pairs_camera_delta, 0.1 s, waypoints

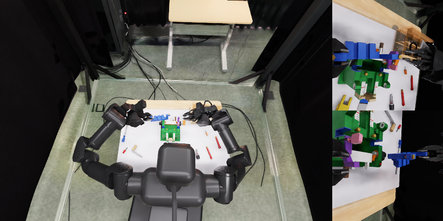R 133 46 1313, -87 19 45, 2 -90 43, 17. L -106 49 1245, 71 24 66, 14 87 -47, 12. Camera 1337, 1 -46 -89

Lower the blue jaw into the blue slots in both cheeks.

R: position x=+0 y=+0 z=+1 rotation rx=-0.4 ry=+0.2 rz=-0.3 grip=-1 | L: position x=+41 y=+15 z=-43 rotation rx=+1.0 ry=+3.1 rz=+9.2 grip=-12
